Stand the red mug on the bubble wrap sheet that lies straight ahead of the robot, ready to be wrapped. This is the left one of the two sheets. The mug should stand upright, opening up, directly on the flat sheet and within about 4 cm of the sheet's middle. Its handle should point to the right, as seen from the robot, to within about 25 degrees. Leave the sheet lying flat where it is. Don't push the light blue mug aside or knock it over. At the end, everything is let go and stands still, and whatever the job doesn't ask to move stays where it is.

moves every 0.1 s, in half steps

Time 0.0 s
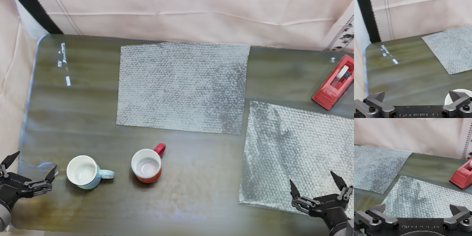C573 R588770302483556581598502520102e575731156 L420772312526559576594501467102e410721164

R486500504500494500500
R474500506498488501500
R447500513497472499500e582482514
R430500518495462498500e614478529
R423504517494454496500
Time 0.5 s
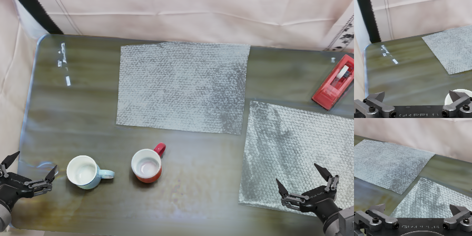C573 R576770304466558574591502540102e590728161 L420772312526559576594501467102e410721164

R422502520494452496500
R426502520496452495500
R428502519496452495500e625470593
R432502518496452495500e626460606
R437506515497450493500
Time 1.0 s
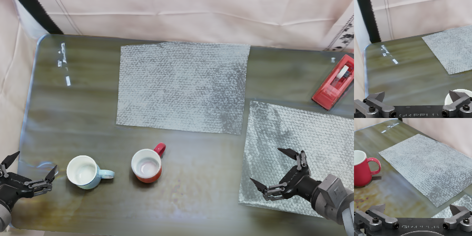C573 R557770308441562551566501575102e619723183 L420772312526559576594501467102e410721164

R437504515498450494500
R438504517498452494500
R440504518497452493500e568460647
R440504518497452493500e538490644
R445506519499452492500
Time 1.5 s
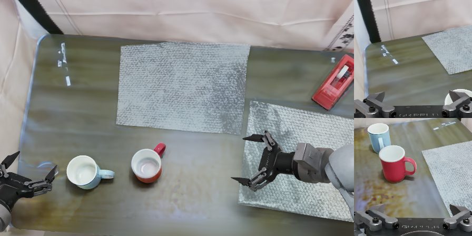C573 R540771311428567519527502596102e634719217 L420772312526559576594501467102e410721164

R438502522502452495500
R432498524502452495500
R432498524500454496500
R429500523502454495500
R430504520502452495500e455502636
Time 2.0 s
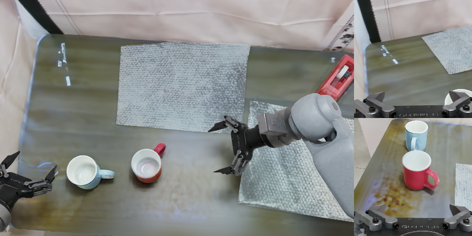C573 R523772314430571489484501599102e624731249 L420772312526559576594501467102e410721164

R427504517503452497500e450488635
R432510519502452495500
R426514515502454495500
R423516513502456495500e431464620
R436520507502464495500e445456597
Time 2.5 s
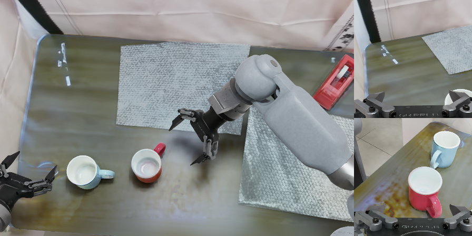C573 R505775316443573463446500584102e609728278 L420772312526559576594501467102e410721164

R450524505504472494500
R470522500500482496500
R481516495499488498500e483472533
R496510500e501472517
R503506503
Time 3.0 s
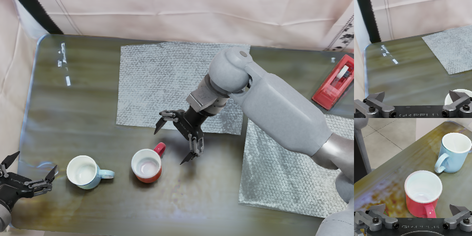C573 R498779316449575457435500576102e602722288 L420772312526559576594501467102e410721164

R503502503
R503500503
hold
hold
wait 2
R488512503
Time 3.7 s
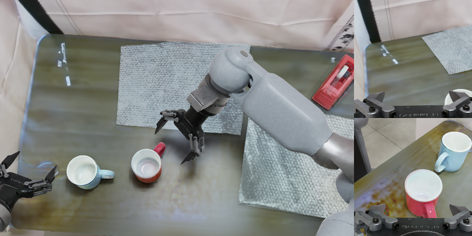C573 R499779316449575457436500577102e602722289 L420772312526559576594501467102e410721164

R476524504
R460544493e478494520
R454558482e476494521
R458564472
R458562466
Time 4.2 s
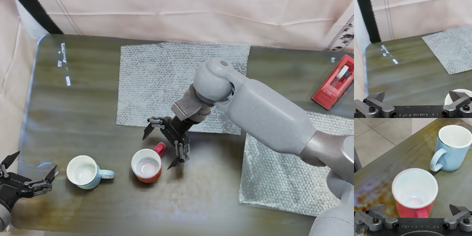C573 R490790315449575458436499577102e597722291 L420772312526559576594501467102e410721164

R462556466
R468548470e482504508
R478530479500498500488e489492511
R490520487501498497488
R493508494502500499460
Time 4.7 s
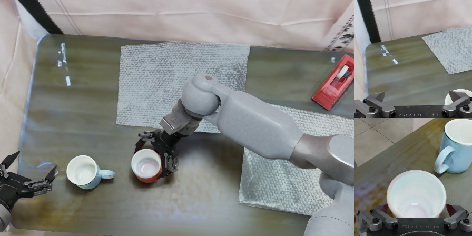C573 R483800309449575457435500576089e594724292 L420772312526559576594501467102e410721164

R497504497500500500460
R498500496500500500460
R498500496500500500460
R498500496500500500460
R498500496499498498460
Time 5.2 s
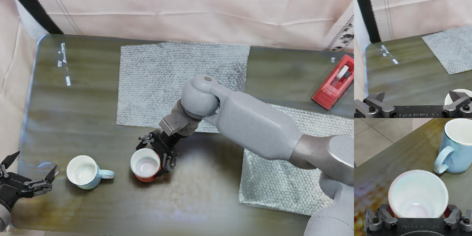C573 R483800308449575458436499576079e594724292 L420772312526559576594501467102e410721164

hold
hold
hold
hold
R504488509
R508476518
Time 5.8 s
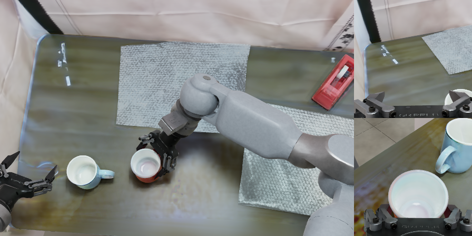C573 R484799309451575457435501576079e594724292 L420772312526559576594501467102e410721164

R517464556501514502490
R527462586501528502490
R537472606501540502490
R537478604501544502490e540482486
R537484599501548502490e537490480
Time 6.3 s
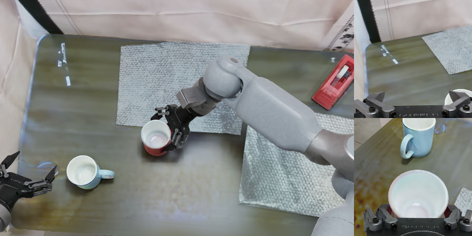C573 R491793329440575473459501591079e600721291 L420772312526559576594501467102e410721164

R536488598502548499490
R535490594501548502490
R531492591501548502490
R536496593501550502490
R534496592501548502490
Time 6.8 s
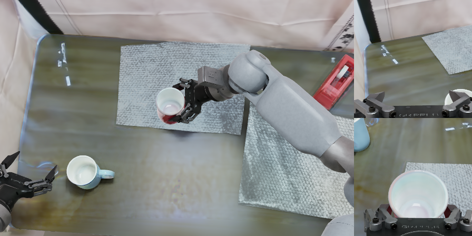C573 R500793353434575501502500600079e606722285 L420772312526559576594501467102e410721164

R534500592501546502490
R533502595501544502490e492528486
R529506581501536502490e486526493
R520508570502528504490
R511510543501516502490
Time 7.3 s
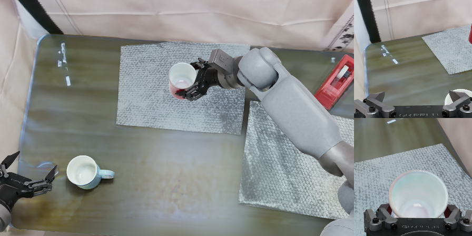C573 R508796372438575522533500594079e604727283 L420772312526559576594501467102e410721164

R506512526501508502490
R499504513
R497496508
R496490506
R493490505
R493490505
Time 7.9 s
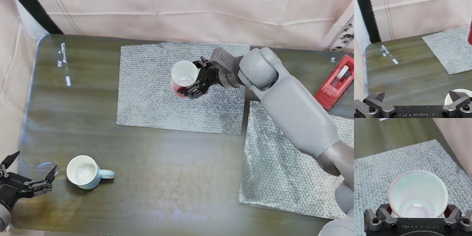C573 R509798374439575523536500593079e603728283 L420772312526559576594501467102e410721164

R493490505
R495492504
R496496502
R498496501
hold
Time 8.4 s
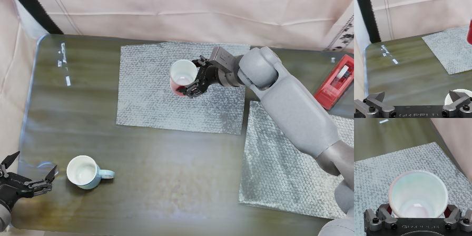C573 R508797375438575524536500593079e603728283 L420772312526559576594501467102e410721164

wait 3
R500508500
R500514500
R502518499
R501518497
R501514497
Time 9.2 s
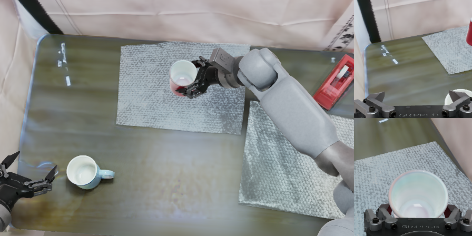C573 R508798375438574524536500593079e603728283 L420772312526559576594501467102e410721164

R501510497e500494504
R502506499e500492506
R504504500
R507504501
R504506500
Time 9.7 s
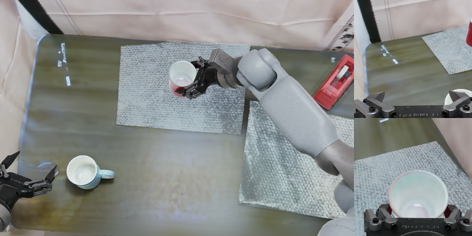C573 R507799375438574524536500593079e603728284 L420772312526559576594501467102e410721164

R504504500
R502504499
hold
R502502499499500498523
R502502499499500498523
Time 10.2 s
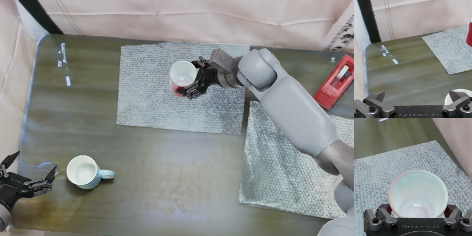C573 R508799375438575524536500593087e603727284 L420772312526559576594501467102e410721164

R502500499499500498521
R501502497500500500508
R508490494
R516480491e521478498
R530452490e536466494
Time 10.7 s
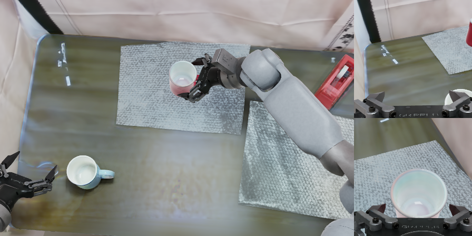C573 R510796373438575524536500593101e606725283 L420772312526559576594501467102e410721164

R540432488
R540418488
R533414486
R522434491
R513454495
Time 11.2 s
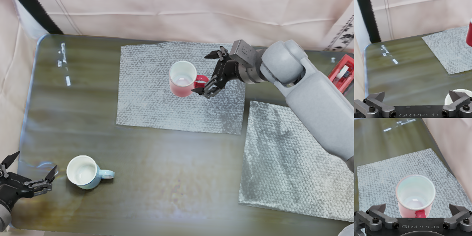C573 R519780371438575524536500593101e615717279 L420772312526559576594501467102e410721164

R503480497e510480502
R500490500e504484505
hold
hold
hold
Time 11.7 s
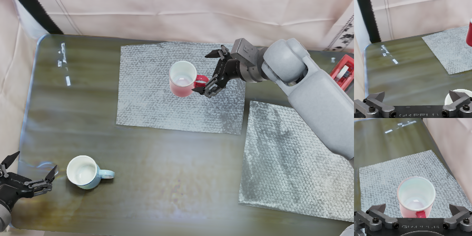C573 R519778370438575524536500593101e616715280 L420772312526559576594501467102e410721164

hold
hold
hold
hold
hold
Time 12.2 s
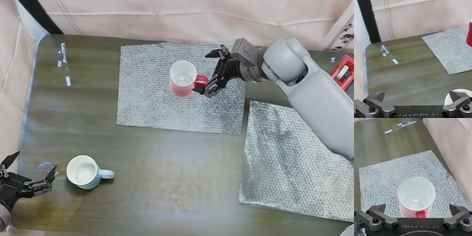C573 R519778371438575524536500593101e616715280 L420772312526559576594501467102e410721164

hold
hold
hold
hold
hold
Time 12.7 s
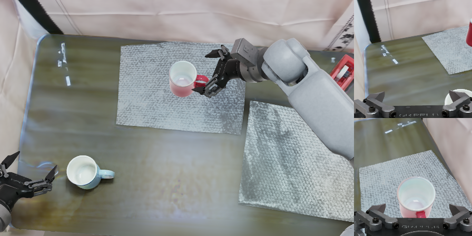C573 R519778370438575524536500593101e616715280 L420772312526559576594501467102e410721164

done
